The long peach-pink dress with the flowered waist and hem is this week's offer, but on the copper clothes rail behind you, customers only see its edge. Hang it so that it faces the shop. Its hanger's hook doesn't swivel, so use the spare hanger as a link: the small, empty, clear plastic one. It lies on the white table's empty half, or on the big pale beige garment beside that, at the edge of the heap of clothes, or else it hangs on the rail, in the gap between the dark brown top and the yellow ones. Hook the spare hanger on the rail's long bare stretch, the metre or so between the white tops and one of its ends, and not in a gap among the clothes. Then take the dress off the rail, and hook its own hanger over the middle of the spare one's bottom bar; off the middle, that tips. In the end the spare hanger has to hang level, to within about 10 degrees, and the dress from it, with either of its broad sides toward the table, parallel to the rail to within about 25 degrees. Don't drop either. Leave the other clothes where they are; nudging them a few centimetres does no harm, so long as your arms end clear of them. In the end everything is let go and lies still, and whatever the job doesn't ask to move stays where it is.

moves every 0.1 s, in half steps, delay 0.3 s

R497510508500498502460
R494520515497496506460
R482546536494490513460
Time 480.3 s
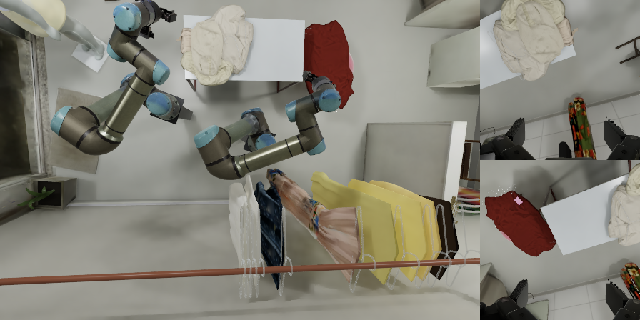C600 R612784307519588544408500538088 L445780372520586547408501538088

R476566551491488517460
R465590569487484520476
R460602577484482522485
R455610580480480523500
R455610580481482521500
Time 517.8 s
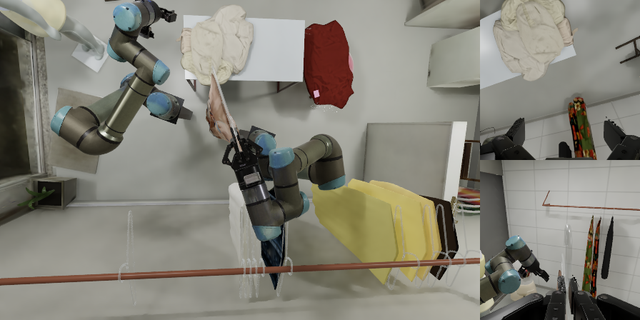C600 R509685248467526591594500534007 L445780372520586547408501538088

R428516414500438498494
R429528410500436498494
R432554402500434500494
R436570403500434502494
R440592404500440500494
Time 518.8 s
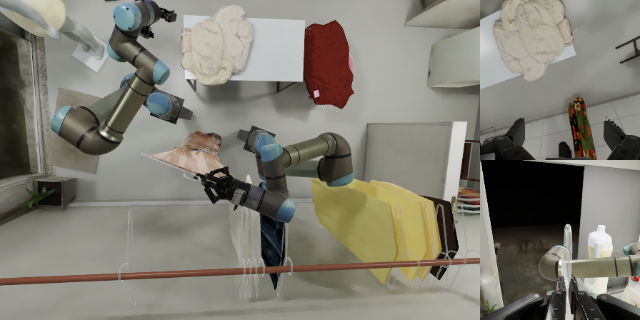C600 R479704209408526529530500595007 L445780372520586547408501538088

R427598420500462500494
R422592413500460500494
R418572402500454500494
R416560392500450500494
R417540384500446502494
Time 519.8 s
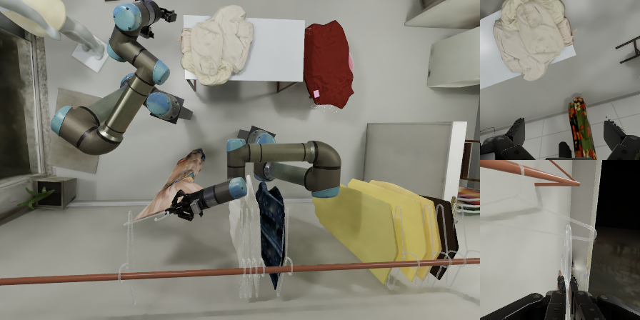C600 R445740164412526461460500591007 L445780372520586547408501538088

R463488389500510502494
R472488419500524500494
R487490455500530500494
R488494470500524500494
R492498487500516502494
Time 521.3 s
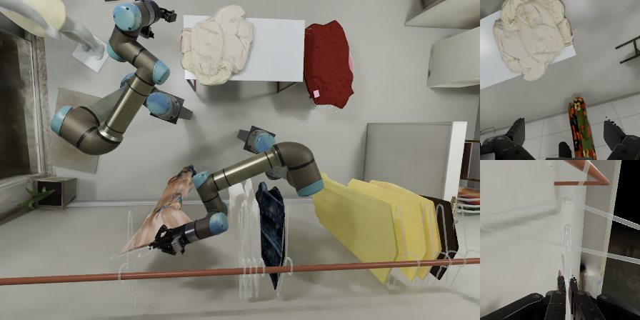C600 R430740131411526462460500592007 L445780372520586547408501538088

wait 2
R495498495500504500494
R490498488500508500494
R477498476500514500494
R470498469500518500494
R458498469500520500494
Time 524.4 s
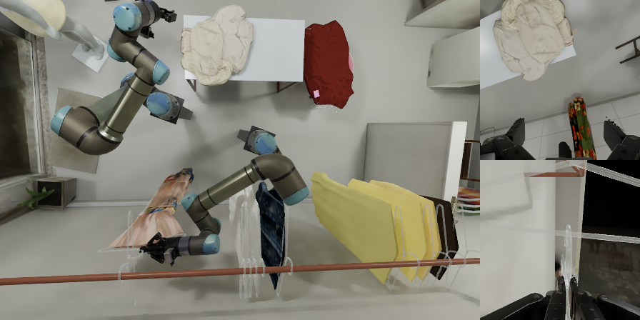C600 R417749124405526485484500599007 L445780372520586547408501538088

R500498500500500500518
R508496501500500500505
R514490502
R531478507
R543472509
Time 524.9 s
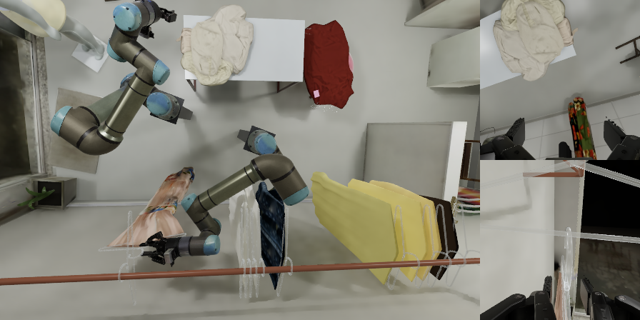C600 R417749124404525486485500599035 L445780372520586547408501538088

R539470524500506500500
R523474536500510498500
R507470562500520498500
R502464579500526500500
R496456603500534502500
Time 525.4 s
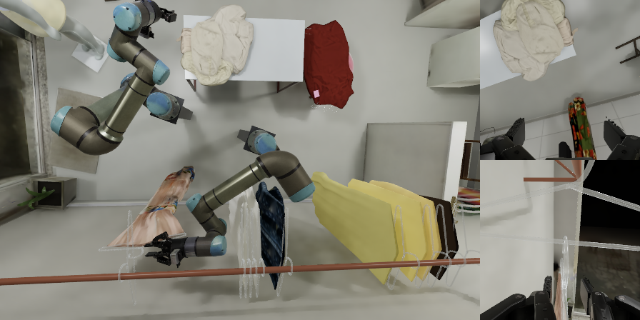C600 R424744126404526487487500599035 L445780372520586547408501538088

R495456609500534500500
R497458601500532500500
R497464587500528500500
R499476561500520502500
R498482542500514500500
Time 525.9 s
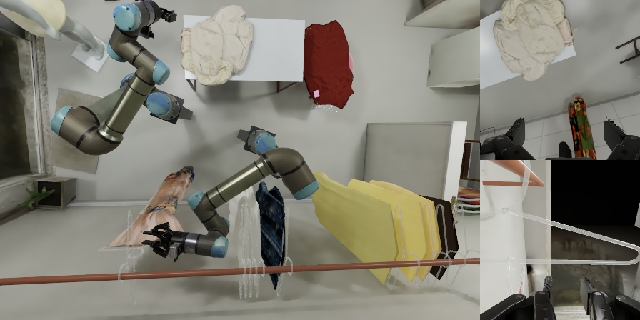C600 R424736145404526507508500600035 L445780372520586547408501538088

R499490520500506500500
R498494512
R499498506
R499498504
hold
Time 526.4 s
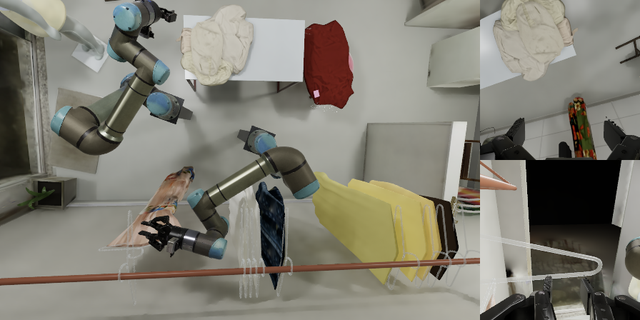C600 R424731155405526519519500598035 L445780372520586547408501538088

hold
hold
hold
hold
hold
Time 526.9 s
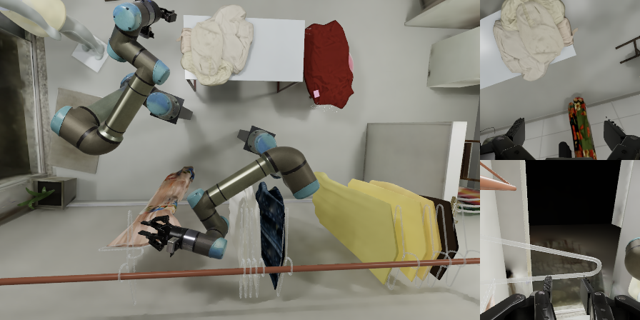C600 R424731155405526519519500598035 L445780372520586547408501538088

hold
hold
hold
hold
hold
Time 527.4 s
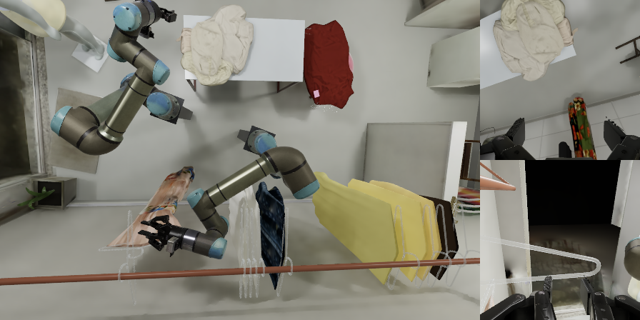C600 R424731156405526519520500598035 L445780372520586547408501538088

hold
hold
hold
hold
hold
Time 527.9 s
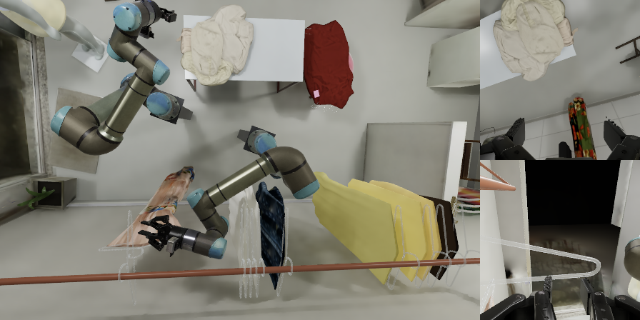C600 R424731156405526519520500598035 L445780372520586547408501538088

done
